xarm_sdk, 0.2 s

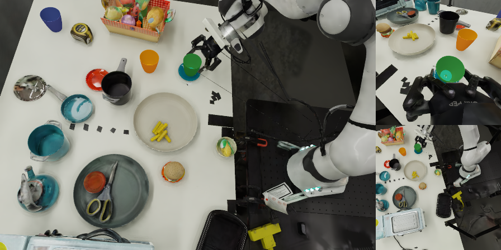R 434 -419 64, 62 39 -68, 54 -84 0, 87. Camera 548 233 963, -11 -38 -92, -99 -6 15
arm.set_servo_cartesian([433.7, -419.3, 63.7, 179.8, -47.0, 32.9])
arm.set_gripper_position(850)

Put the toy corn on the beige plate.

arm.set_servo_cartesian([427.6, -422.1, 72.0, 179.7, -47.2, 33.0])
